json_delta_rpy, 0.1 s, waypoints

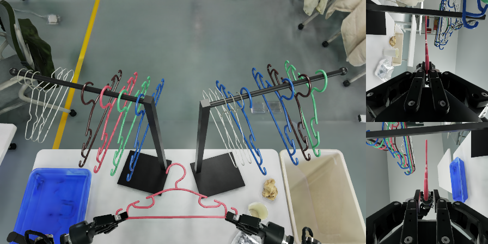R 299 -161 331, 39 92 -4, -9 0 -100, 25. L 296 179 331, 40 -92 -1, 8 2 100, 6. Camera 159 -25 1223, 48 2 -88, 2 -100 -1

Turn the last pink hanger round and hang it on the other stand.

{"right": {"position": {"x": 4.8, "y": 0.8, "z": 2.3}, "rotation": {"roll": -0.2, "pitch": -0.2, "yaw": 0.2}, "grip": 0.00}, "left": {"position": {"x": -0.1, "y": 0.1, "z": 0.2}, "rotation": {"roll": -0.1, "pitch": 0.1, "yaw": -0.3}, "grip": 0.00}}
